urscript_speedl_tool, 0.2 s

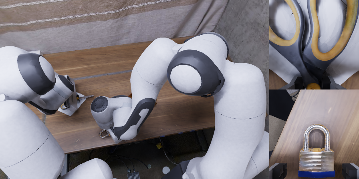R -129 855 316, 2 100 2, -57 0 82, 76. L -340 871 507, 30 95 8, -27 0 96, 22. Camera 889, 0 84 55, 100 0 0

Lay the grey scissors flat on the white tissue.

speedl(in_tool([0.001, 0.001, 0.008, 0.00, 0.01, -0.02]), a=5) # right
rq_move(3) # right
speedl(in_tool([0.001, 0.000, 0.002, 0.00, 0.00, 0.00]), a=5) # left
rq_move(201) # left
